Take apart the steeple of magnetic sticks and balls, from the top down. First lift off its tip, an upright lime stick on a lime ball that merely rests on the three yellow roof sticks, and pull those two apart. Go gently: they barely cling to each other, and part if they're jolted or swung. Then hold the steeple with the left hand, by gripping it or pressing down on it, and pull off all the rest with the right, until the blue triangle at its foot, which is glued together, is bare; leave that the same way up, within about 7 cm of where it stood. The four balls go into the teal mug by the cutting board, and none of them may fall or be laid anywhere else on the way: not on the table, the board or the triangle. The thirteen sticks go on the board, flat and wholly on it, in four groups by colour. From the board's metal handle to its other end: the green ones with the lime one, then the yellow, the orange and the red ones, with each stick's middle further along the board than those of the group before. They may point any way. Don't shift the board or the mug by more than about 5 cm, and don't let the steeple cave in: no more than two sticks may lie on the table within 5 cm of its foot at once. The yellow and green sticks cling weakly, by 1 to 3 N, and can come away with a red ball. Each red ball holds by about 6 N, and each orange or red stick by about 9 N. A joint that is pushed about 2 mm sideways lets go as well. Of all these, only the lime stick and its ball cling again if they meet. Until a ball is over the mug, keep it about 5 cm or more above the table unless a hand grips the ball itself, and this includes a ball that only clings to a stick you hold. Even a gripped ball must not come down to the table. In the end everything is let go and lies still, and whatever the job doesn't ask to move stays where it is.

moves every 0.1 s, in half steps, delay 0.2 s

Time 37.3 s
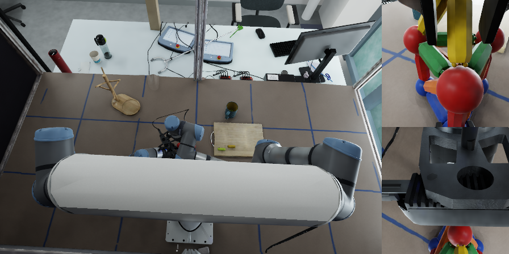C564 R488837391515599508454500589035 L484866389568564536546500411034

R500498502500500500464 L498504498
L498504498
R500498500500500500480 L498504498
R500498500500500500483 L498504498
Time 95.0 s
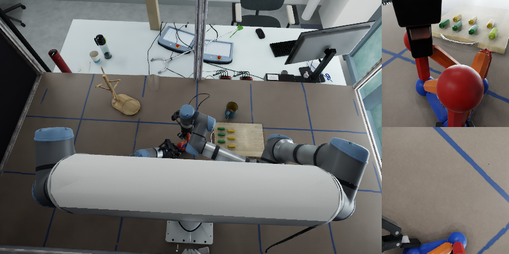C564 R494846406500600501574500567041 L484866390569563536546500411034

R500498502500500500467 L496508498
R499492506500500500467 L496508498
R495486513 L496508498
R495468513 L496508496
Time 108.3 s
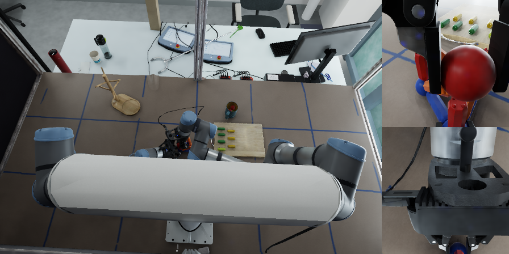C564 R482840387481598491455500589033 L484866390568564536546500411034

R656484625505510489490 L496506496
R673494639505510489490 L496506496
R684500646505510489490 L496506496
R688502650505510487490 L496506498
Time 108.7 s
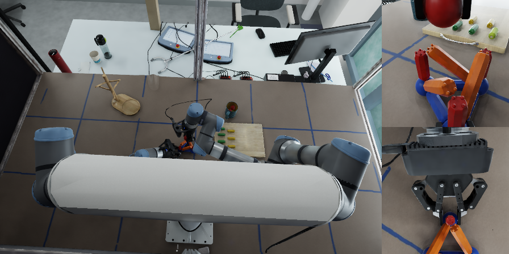C564 R495836398485599493457500591033 L484866390568564536546500411034

R692504651505510487490 L496506496
R695506653505510487490 L496506496
R695508653505510487490 L496506496
R695508655505510487490 L496506496
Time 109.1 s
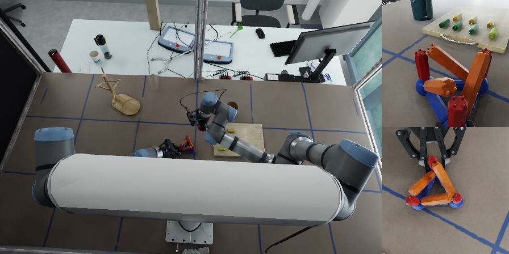C564 R520835419490599496462500592033 L484866390568564536546500411034

R695508655505510489490 L496506496
R695506653505510489490 L496506496
R684506646503510490490 L496506496
R675506637503510490490 L496506496
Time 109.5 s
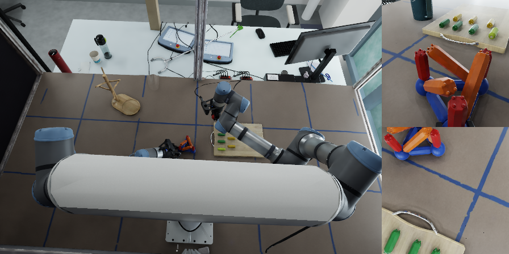C564 R540836435494600498465500594033 L484866390568564536546500411034

R649506615503508492490 L496506496
R622504596503508492490 L496506496
R585502568502504496490 L496506496
R559502546 L496506498
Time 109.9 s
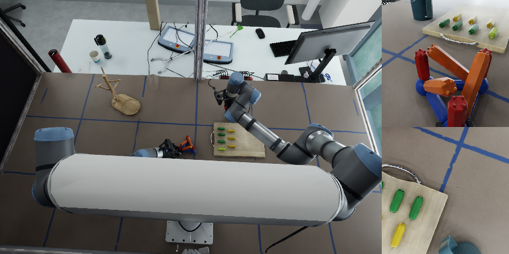C564 R561837452498600499469500595033 L484866390568564536546500411034

R535500529 L496506498
R520500516 L496506496
R511500509 L496506496
R506500503 L496506496
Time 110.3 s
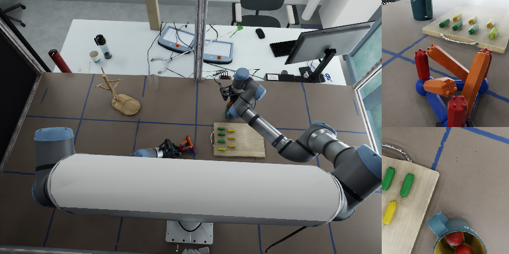C564 R569837458499600500470500595033 L484866390568564536546500411034

R504502502 L496506496
L496506496
L496506496
L496506496
L496506496
L496506496
L496506496
L496506498
L496506496
L496506496
L496506496
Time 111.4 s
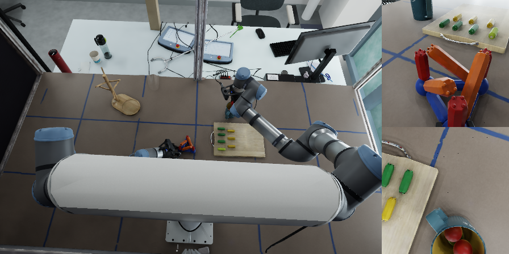C564 R570837459499600500470500595033 L484866390568564536546500411034

R500518500 L496506496
R504538500 L496506496
R504546500 L496506496
R502552498 L496506496
R500542498 L496506496
R500534498 L496506496
R500522498 L496506496
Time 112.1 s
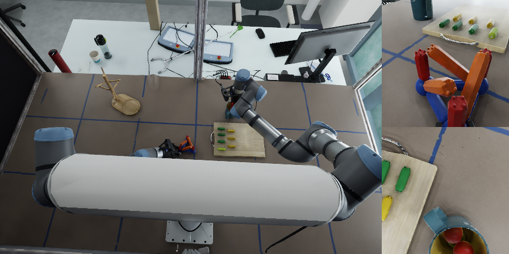C564 R571841459499600500470500595033 L484866390568564536546500411034

R498514498 L496506496
R498508498 L496506496
R498506498 L496506496
R498504498 L496506496
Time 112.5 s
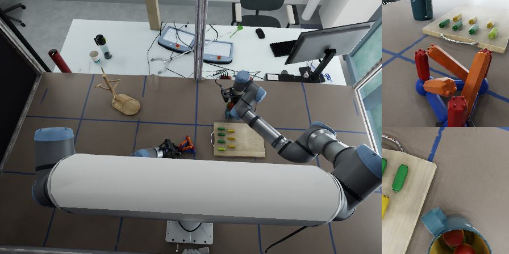C564 R571844459499600500470500595033 L484866390568564536546500411034

R498504498 L496506496
R498502498 L496506496
L496506498
L496506496
L496506496
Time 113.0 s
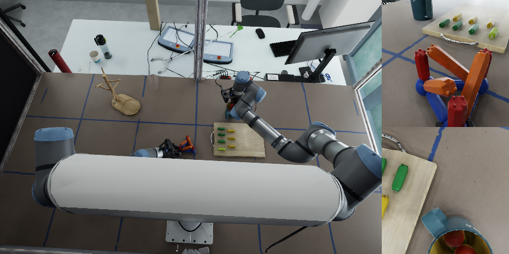C564 R571845459499600500470500595033 L484866390568564536546500411034

L496506496
L496506496
L496506496
R500500500500502498514 L496506496
R500500500500502498505 L496506496
R500500500500502498506 L496506496
R498498500502500500506 L496506498
R498482500 L496506496
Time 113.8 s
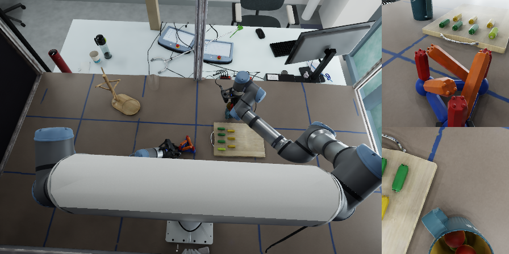C564 R571845459500600500470500596035 L484866390568564536546500411034

R498464500 L496506496
R500462500 L496506496
R504466502 L496506496
R506474503 L496506496
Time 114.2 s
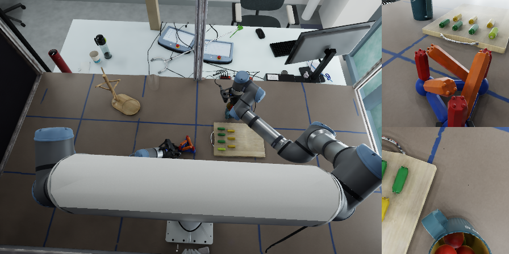C564 R570843459500600500470500596039 L484866390568564536546500411034

R506484501 L496506496
R506492501 L496506496
R506496501 L496506498
R506498503 L496506496
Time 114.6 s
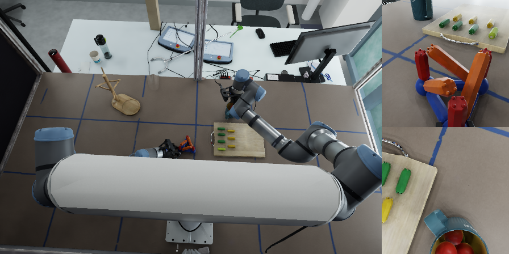C564 R570840459500600500470500595039 L484866390568564536546500411034

R506498503 L496506496
R506498503 L496506496
R506498501 L496506496
L496506496
L496506496
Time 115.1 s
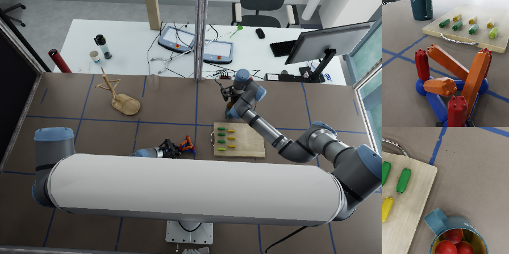C564 R570840459500600500470499595039 L484866390568564536546500411034

L496506498
L496506496
L496506496
R467502473496516504500 L496506496
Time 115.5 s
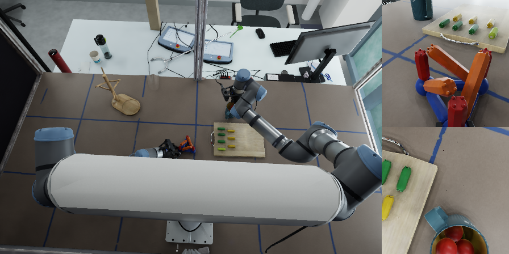C564 R571840459500600500470499596039 L484866390568564536546500411034

R436504446495530509500 L496506496
R401508414491546515500 L496506496
R374512386490558519500 L496506496
R354512368488568521500 L496506498
R340512356488576523500 L496506498
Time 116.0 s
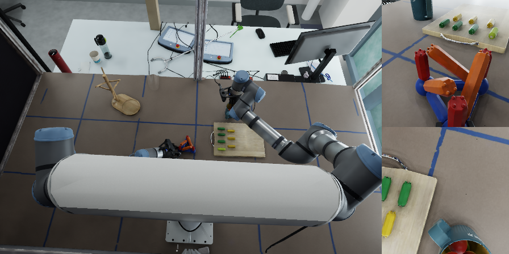C564 R565839454496600499481500598039 L484866390568564536546500411034

R332510348489580525500 L496506496
R327510343487582527500 L496506496
R325510341487584527500 L496506496
R325510341487584527500 L496506496
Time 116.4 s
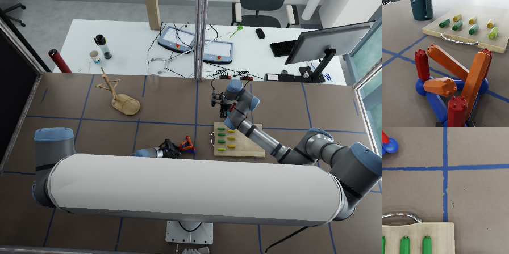C564 R547841438486599498511504599039 L484866390568564536546500411034

R325510341487584527500 L496506496
R327510341487584527500 L496506498
R336512352487578526500 L496506498
R347514363488574523500 L496506496
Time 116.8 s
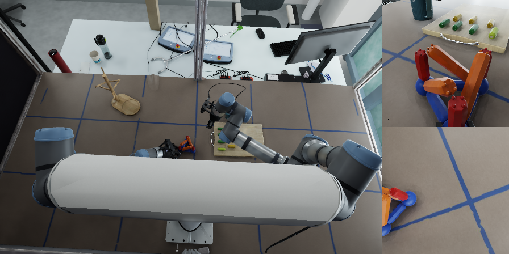C564 R523842418473596501547513587039 L484866390568564536546500411034

R372526390490558519500 L496506496
R393536414493546515500 L496506496
R420546444495530511500 L496506496
R438552464497518506500 L496506496
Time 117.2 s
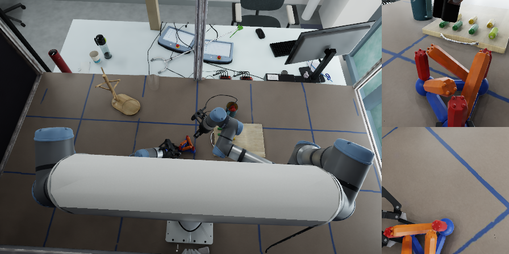C564 R508844404466594505567520572039 L484866390568564536546500411034

R456552480498510504500 L496506496
R467550489 L496506498
R477540494 L496506498
R483530496 L496506496
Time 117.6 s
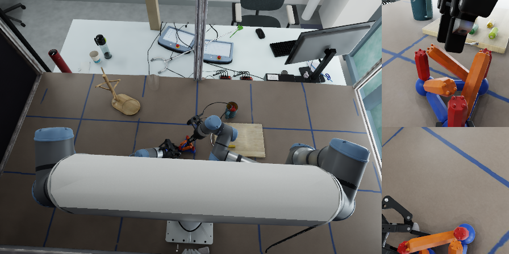C564 R500849399463593507572524565039 L484866390568564536546500411034

R488520497 L496506496
R492512497 L496506496
R494508497 L496506496
R496506496 L496506496
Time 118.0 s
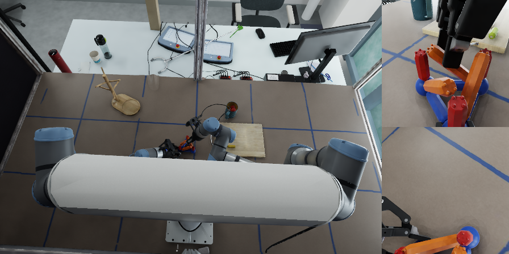C564 R498853399463593507573524564039 L484866390568564536546500411034

R496504496 L496506496
R496504496 L496506498
R498502498 L496506498
L496506498
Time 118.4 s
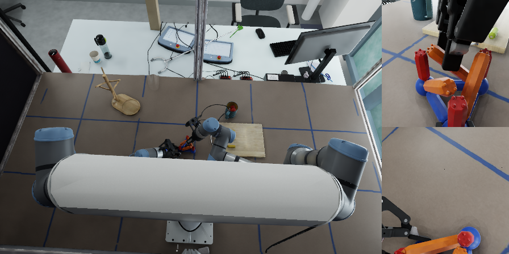C564 R498853399463593507573524564039 L484866390568564536546500411034

L496506496
L496506496
L496506496
L496506496
L496506496
R500498500500500500461 L496506496
R500498500500500500461 L496506498
R500498500500500500461 L496506498
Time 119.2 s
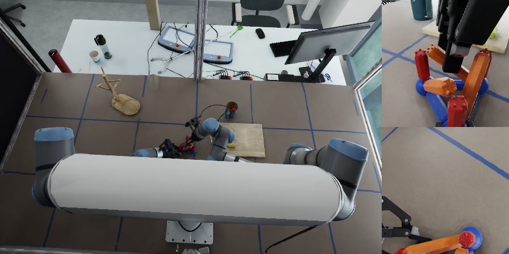C564 R497854399463593507573524564039 L484866390568564536546500411034

L496506496
R500500500500500500476 L496506496
R500500500500500500482 L496506496
R504500502500518500482 L498506496
